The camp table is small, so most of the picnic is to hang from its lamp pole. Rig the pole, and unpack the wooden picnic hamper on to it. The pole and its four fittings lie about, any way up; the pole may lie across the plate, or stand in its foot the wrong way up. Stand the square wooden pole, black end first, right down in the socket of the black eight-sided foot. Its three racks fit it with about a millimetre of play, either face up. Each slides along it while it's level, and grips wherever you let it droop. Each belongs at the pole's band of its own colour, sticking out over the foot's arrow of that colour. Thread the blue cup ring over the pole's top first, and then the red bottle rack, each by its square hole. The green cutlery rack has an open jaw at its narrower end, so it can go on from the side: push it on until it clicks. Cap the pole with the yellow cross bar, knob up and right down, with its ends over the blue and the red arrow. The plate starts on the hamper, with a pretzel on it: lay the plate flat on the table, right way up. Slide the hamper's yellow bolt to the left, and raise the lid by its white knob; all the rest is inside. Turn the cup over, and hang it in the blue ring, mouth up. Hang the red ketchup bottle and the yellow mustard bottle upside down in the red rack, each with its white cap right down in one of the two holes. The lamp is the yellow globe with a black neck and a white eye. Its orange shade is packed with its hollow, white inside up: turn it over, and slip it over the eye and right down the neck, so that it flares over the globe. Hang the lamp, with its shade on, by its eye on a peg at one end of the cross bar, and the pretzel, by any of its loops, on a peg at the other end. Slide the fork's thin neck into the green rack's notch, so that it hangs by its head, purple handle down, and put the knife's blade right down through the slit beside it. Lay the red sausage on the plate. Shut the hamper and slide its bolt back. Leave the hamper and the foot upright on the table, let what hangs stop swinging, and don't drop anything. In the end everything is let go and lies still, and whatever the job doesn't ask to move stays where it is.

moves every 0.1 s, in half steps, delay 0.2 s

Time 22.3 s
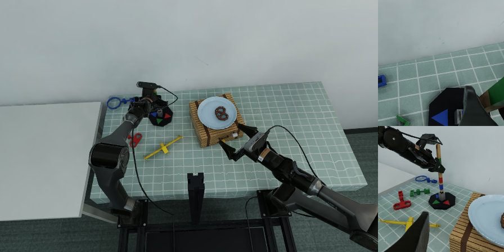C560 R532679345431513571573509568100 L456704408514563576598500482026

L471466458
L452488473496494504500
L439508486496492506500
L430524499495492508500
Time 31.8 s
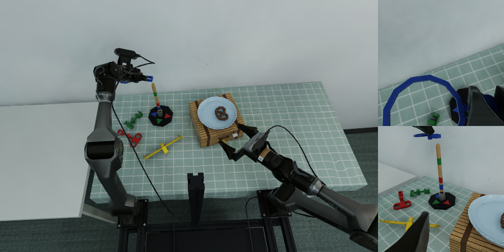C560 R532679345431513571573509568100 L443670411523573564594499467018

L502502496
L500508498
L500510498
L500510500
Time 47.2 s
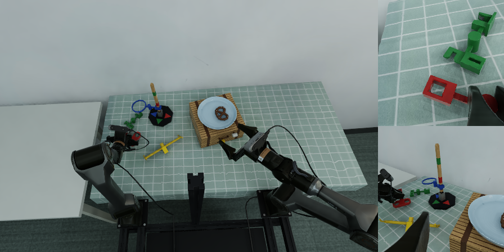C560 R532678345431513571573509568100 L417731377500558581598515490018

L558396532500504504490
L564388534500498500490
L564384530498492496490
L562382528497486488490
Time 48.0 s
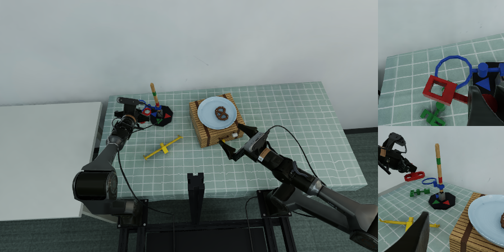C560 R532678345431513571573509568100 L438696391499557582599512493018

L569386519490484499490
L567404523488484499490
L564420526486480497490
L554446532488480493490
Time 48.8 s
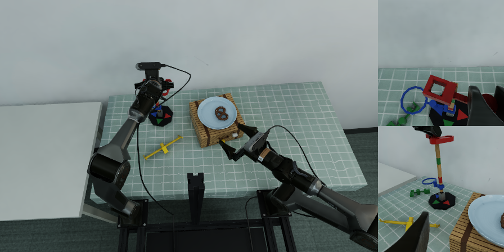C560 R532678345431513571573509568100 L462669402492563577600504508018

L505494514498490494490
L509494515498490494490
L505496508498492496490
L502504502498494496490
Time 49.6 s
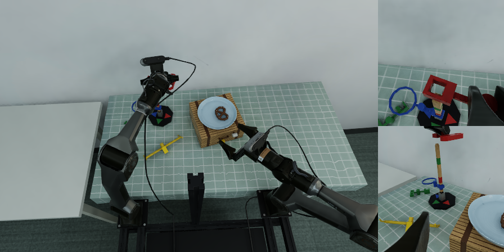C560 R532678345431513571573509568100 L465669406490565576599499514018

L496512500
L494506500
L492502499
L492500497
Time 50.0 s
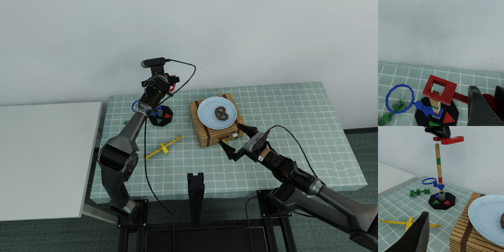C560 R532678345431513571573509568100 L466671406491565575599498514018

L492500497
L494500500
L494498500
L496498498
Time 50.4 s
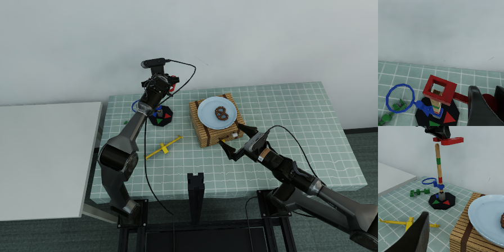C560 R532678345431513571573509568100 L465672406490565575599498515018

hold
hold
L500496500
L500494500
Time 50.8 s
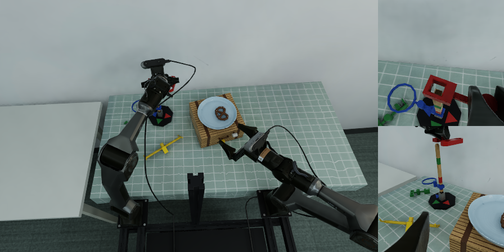C560 R532678345431513571573509568100 L465672406489565575599499515018

L500494500
L500496500
L500496500
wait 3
L498500500500498498490
L498502500
L498506500500498496490
L498510500
L500514500
L500516500
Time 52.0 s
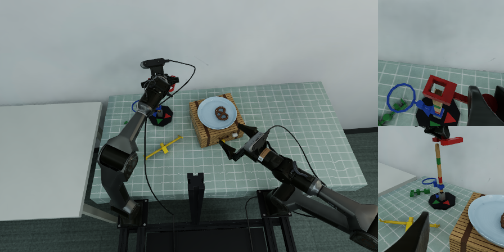C560 R532678345431513571573509568100 L465672406490565576599497516018

L500518500
L500518500
L502518500
L502516500
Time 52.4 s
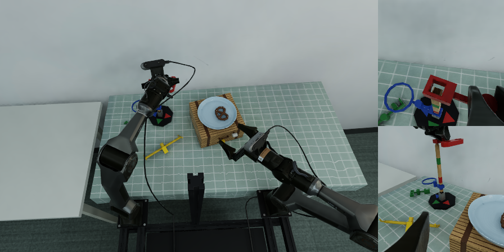C560 R532678345431513571573509568100 L465673406490565575599497516018

L502516500
L502518500
L500516498
L500512498
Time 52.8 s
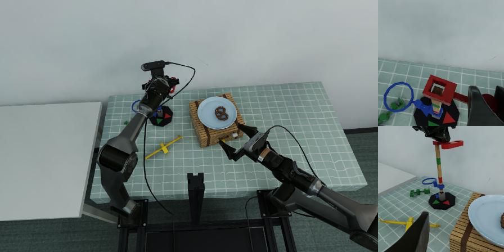C560 R532678345431513571573509568100 L465675406490565575599497516018

L500508498
L500506500
L500506500
L500506500
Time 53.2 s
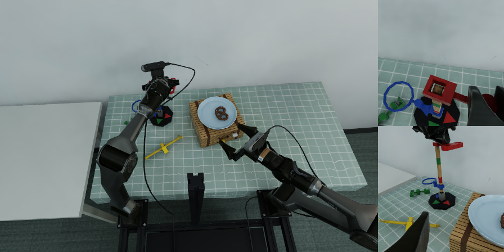C560 R532678345431513571573509568100 L465676406490565575599497516018

L500506500
L500504500
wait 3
L500526500
L502548500498500500490
L502566500
L504570502
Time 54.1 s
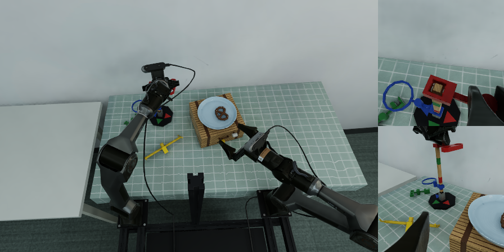C560 R532678345431513571573509568100 L465679406490565575599497516018

L504572502
L504574504
L504578504
L502580504
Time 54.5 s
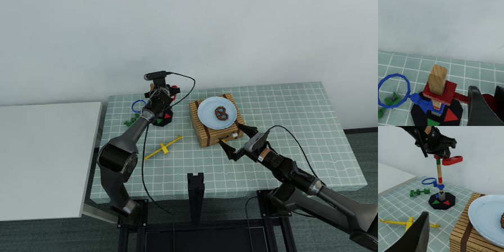C560 R532678345431513571573509568100 L465690406490565575599497516018

L502576504
L502566502
L502556502
L500538502
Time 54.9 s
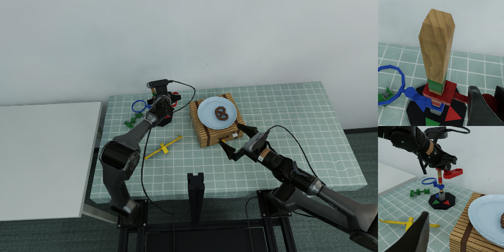C560 R532678345431513571573509568100 L466701406490565576599497516018

L500532502
L498530500496500502490
L498532500
L498532500
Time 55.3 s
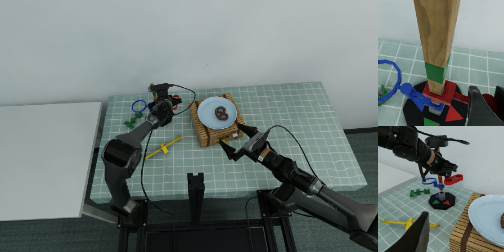C560 R532678345431513571573509568100 L466705406490564576599496516018

L500532500
L500530500
L500530500
L498524500
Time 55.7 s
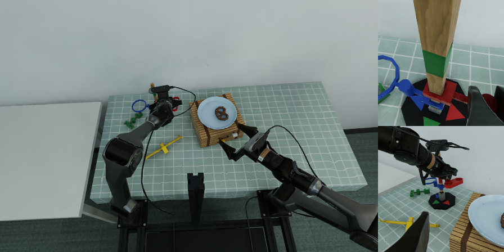C560 R532678345431513571573509568100 L466709406491565575599497515018

L498518500
L498514500
L498512500
L498512500
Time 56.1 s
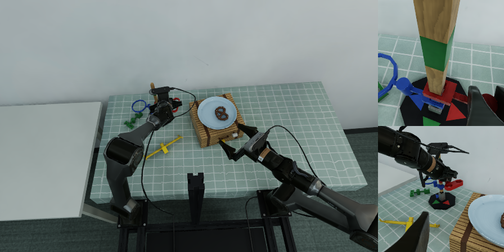C560 R532678345431513571573509568100 L466710406490565575599497515018

L498512500
L498510500
L498506500
hold
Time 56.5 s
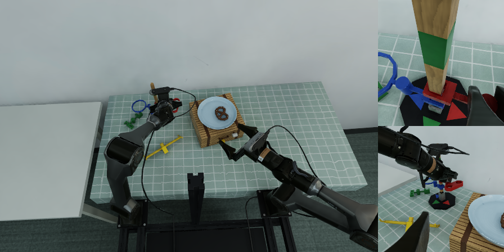C560 R532678345431513571573509568100 L466711406490566575599497515018

hold
hold
L498500500500498500515
L498500500500498500515
L498500500500500500512
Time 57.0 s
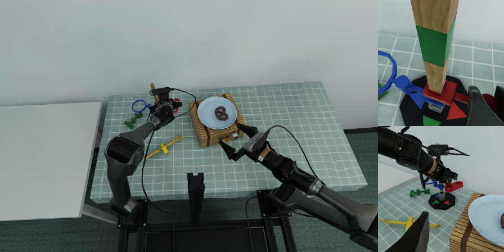C560 R532678345431513571573509568100 L466712406490566575599497515019

hold
hold
hold
hold
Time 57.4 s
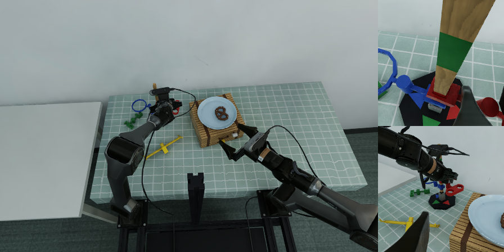C560 R532678345431513571573509568100 L466712406490566575599497516031

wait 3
L501484480
L502470464
L495466454498500502500
L489466453494500502500
L471488460488502505500
L458506467481504509500
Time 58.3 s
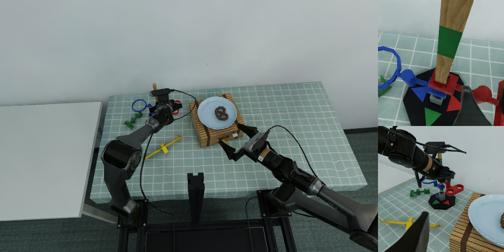C560 R532678345431513571573509568100 L466707401490566575599499514031

L444522470475508510500
L430530471469512512500
L430528473469518510500
L434526473469522508500
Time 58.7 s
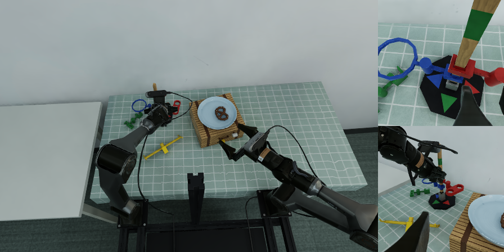C560 R532678345431513571573509568100 L458710396489574566599507509031

L443522480474526504500
L447522482476526500500
L447522486478526497500
L449524490480526493500
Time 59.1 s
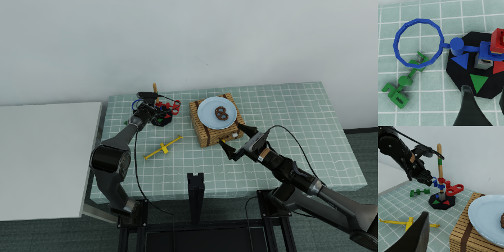C560 R532678345431513571573509568100 L447715392494585553599511494031

L446526496485528491500
L446528502489530489500
L445526506493534487500
L443524508499536490500
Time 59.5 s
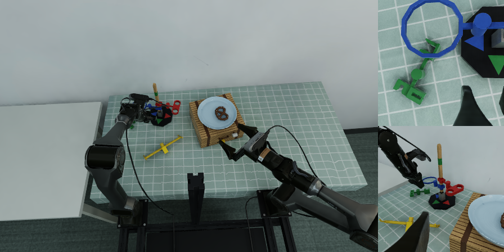C560 R532678345431513571573509568100 L438720389504590543597506478031

L443524510503538490500
L445524512509538491500
L463512512509526493500
L469508514511522493500
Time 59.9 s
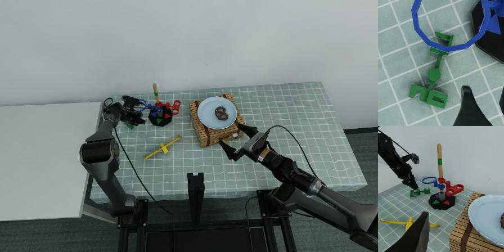C560 R532678345431513571573509568100 L428726390518590539591500458031

L469506516513518493500
L471508516513518493500
L473506514510514495500
L479502513510510495500
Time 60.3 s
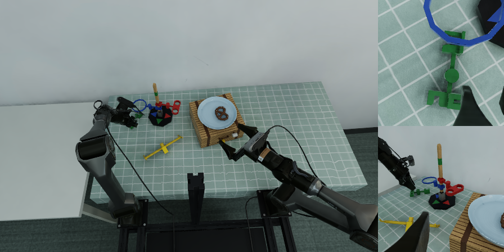C560 R532678345431513571573509568100 L422729391525587541585500448031

L483498513510508495500
L483498513510506495500
L485498513510504495500
L485496513508504495500
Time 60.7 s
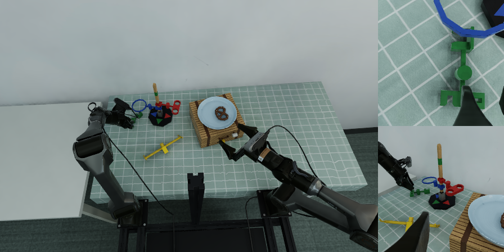C560 R532678345431513571573509568100 L419730391529585543582501443031

L483496513508504495500
L489496511506502494500
L493494512506500494500
L499492510504500496500
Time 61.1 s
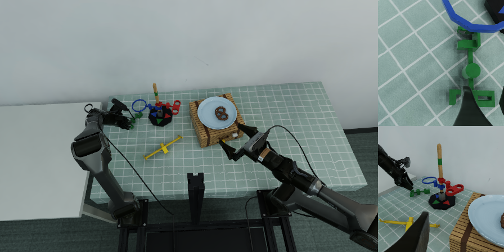C560 R532678345431513571573509568100 L416731392531584545580502440031

L499492510
L499492508
L499492508
L500494506
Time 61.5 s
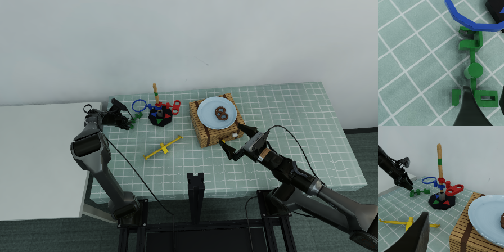C560 R532678345431513571573509568100 L416731393532583545580502440031

L500496504
hold
hold
hold
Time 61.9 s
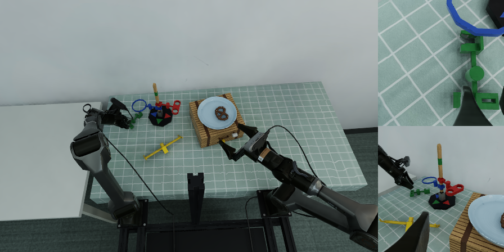C560 R532678345431513571573509568100 L416730393533582546580502440031

L509518511
L517532519
L517530517
L517528519502500500500
L513524521
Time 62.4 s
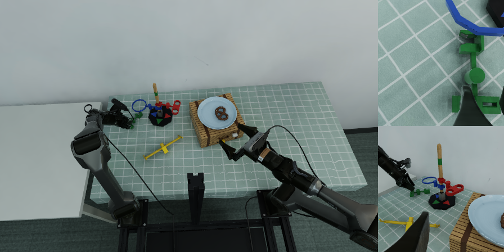C560 R532678345431513571573509568100 L418734394534582545580499440031

L511524521
L509518517
L507516515
L507514513
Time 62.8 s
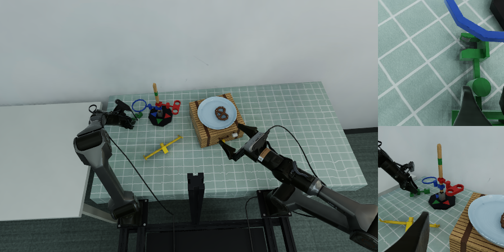C560 R532678345431513571573509568100 L420738397535582545580499440031

L507514513
L507514513
L505514514
L503510512
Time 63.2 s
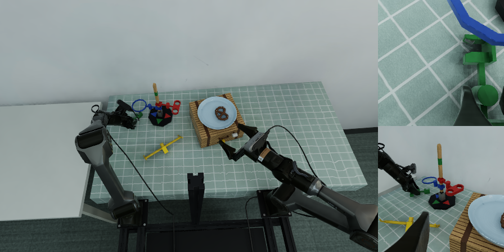C560 R532678345431513571573509568100 L421740398534582546580500440031

L501504508
L502500506
L502500504
L502500504
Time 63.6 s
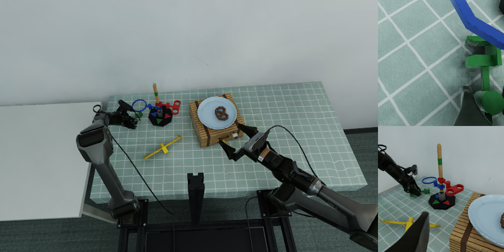C560 R532678345431513571573509568100 L421742399534582546580500440031

L502500504
hold
hold
hold
hold
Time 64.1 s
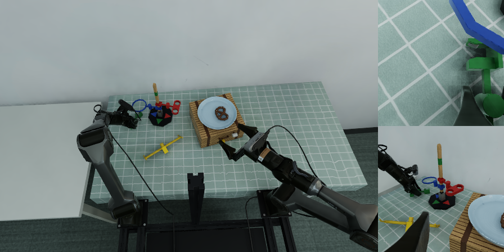C560 R532678345431513571573509568100 L421742399533582546580501440031

hold
L500500500500500500469
L500500500500502500469
L500500500500500500483
L500500500500500500483
